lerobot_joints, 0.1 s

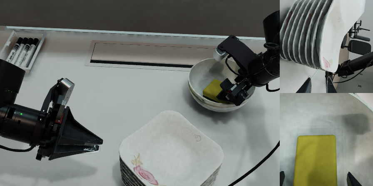R joints 5 126 104 -44 -21 -42, 513 -204 59, 33 38 -86, 77 -64 1, 72. L joints -15 86 50 -21 61 -34, 273 78 146, 3 -92 -39, 0 -39 92, 19. Camera -25 -28 609, 67 5 -74, 8 -100 0
{"right_j1.pos": 4.8, "right_j2.pos": 126.2, "right_j3.pos": 104.2, "right_j4.pos": -43.5, "right_j5.pos": -20.9, "right_j6.pos": -42.0, "right_grip.pos": 82, "left_j1.pos": -14.7, "left_j2.pos": 85.6, "left_j3.pos": 50.2, "left_j4.pos": -21.0, "left_j5.pos": 61.3, "left_j6.pos": -34.1, "left_grip.pos": 21}

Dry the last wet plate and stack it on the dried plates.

{"right_j1.pos": 3.9, "right_j2.pos": 123.5, "right_j3.pos": 105.8, "right_j4.pos": -48.4, "right_j5.pos": -21.2, "right_j6.pos": -42.7, "right_grip.pos": 83, "left_j1.pos": -14.7, "left_j2.pos": 85.6, "left_j3.pos": 50.2, "left_j4.pos": -21.0, "left_j5.pos": 61.3, "left_j6.pos": -34.1, "left_grip.pos": 20}
